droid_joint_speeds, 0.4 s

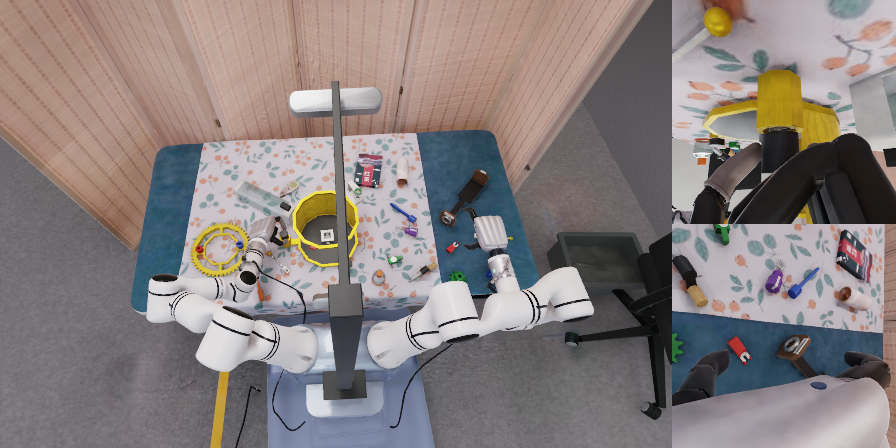R joints 6 -65 3 -90 -86 86 -5, 345 -414 182, 50 40 -77, 84 1 55, 102, tips -12 71 143, -18 159 148, -26 82 95, -39 82 75, -57 86 66. L joints -33 -90 -25 -100 36 55 39, 423 171 70, 11 -78 -61, 99 12 3, 35, tips 16 92 118, 38 129 141, 39 81 90, 54 82 79, 65 87 60. Camera -183 14 1245, 48 -2 -88, -6 -100 -2

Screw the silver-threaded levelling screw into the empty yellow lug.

[0.00, 0.00, 0.00, 0.00, 0.00, 0.00, 0.00, 0.00, 0.000, 0.000, 0.000, 0.000, 0.000, 0.000, 0.000, 0.000, 0.000, 0.000, 0.000, 0.000, 0.000, 0.000, 0.000, -0.13, -0.56, -0.19, -0.10, -0.40, 1.05, 0.36, 0.59, 0.000, 0.000, 0.000, 0.000, 0.000, 0.000, 0.000, 0.000, 0.000, 0.000, 0.000, 0.000, 0.000, 0.000, 0.000]
